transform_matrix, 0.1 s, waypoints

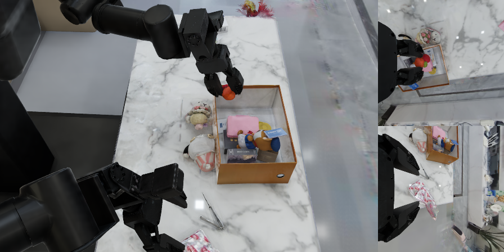R 368 -281 187, 62 0 -78, 0 -100 0, 82. L 466 139 166, 38 0 -92, 91 -16 38, 29. Camera 385 -550 911, -3 60 -80, 100 5 0
right matrix: 0.784 -0.001 0.621 0.368 -0.001 -1.000 -0.001 -0.281 0.621 0.001 -0.784 0.187; gripper: 0.082
left matrix: 0.150 0.911 0.385 0.466 0.987 -0.163 0.003 0.139 0.066 0.379 -0.923 0.166; gripper: 0.029

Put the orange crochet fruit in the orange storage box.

right matrix: 0.784 -0.002 0.621 0.368 -0.002 -1.000 0.000 -0.281 0.621 -0.002 -0.784 0.187
left matrix: -0.068 0.936 0.346 0.547 0.998 0.064 0.022 0.174 -0.002 0.347 -0.938 0.106; gripper: 0.019
